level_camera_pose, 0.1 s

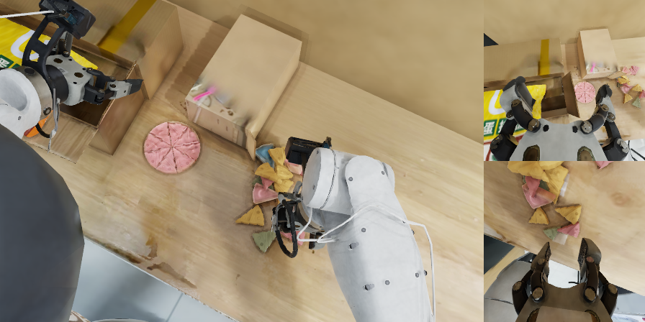R 87 908 242, -19 98 3, 97 19 -12, 55. L -207 750 467, 48 56 68, 82 0 -58, 120. Camera 965, 0 93 37, 100 0 0
R522727310481598503597519488055 L448687367548556568582500442120

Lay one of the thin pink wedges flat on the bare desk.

R522728311481598503597519488054
